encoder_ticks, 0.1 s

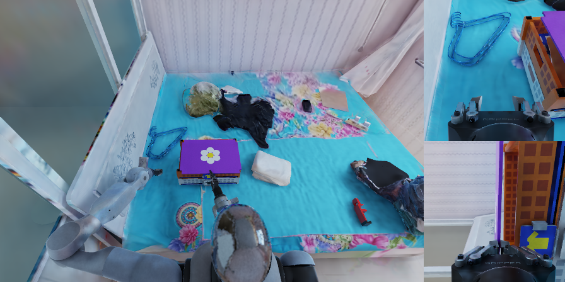R joints -53 83 -11 102 95 26 13, 576 65 198, 96 28 1, 0 3 -100, 5. L joints -46 -15 85 -100 -109 35 -23, 598 389 192, 64 -6 -76, -9 -100 0, 53. Camera -120 66 1236, 67 -1 -74, -2 -100 0
1447,2994,1923,3212,3128,2346,2192,5,1520,1879,3020,909,803,2445,1784,53

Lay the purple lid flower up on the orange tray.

1498,2999,1893,3181,3126,2377,2220,0,1520,1879,3020,909,803,2445,1784,54
